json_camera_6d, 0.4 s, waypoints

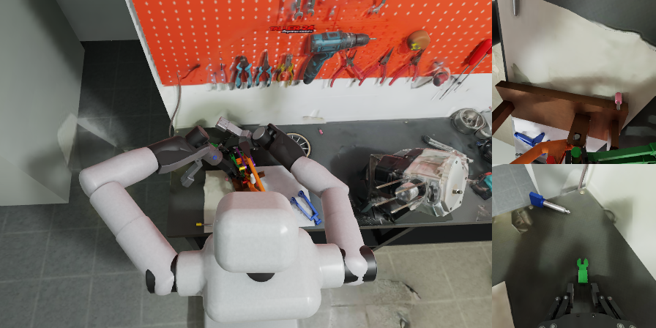R -105 -78 1318, -67 8 74, 39 -81 44, 25. L -27 47 1164, 57 46 68, -33 -63 70, 14. Camera 1152, 1 -47 -88
{"right": {"position": [-0.105, -0.078, 1.318], "rotation": [-0.632, -0.585, -0.508, 0.392, -0.807, 0.441], "gripper": 0.025}, "left": {"position": [-0.027, 0.047, 1.164], "rotation": [-0.757, 0.619, 0.206, -0.327, -0.634, 0.701], "gripper": 0.014}}

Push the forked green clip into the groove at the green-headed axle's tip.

{"right": {"position": [-0.118, -0.079, 1.332], "rotation": [-0.630, -0.583, -0.513, 0.396, -0.809, 0.434], "gripper": 0.025}, "left": {"position": [-0.027, 0.047, 1.164], "rotation": [-0.758, 0.619, 0.206, -0.327, -0.633, 0.702], "gripper": 0.000}}
